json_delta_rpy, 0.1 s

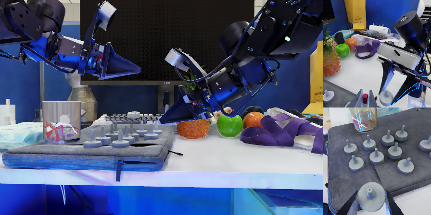R 413 -30 79, 34 80 -49, 91 -41 -3, 32. L 433 36 176, 31 -93 -18, -95 -32 4, 8. Camera -25 -14 116, 100 -1 -3, -1 -100 0

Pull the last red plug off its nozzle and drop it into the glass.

{"right": {"position": {"x": -3.1, "y": 7.9, "z": -7.8}, "rotation": {"roll": -0.5, "pitch": 0.1, "yaw": -2.2}, "grip": 0.00}, "left": {"position": {"x": 6.4, "y": 22.8, "z": -2.2}, "rotation": {"roll": 1.4, "pitch": 0.8, "yaw": 1.8}, "grip": 0.00}}
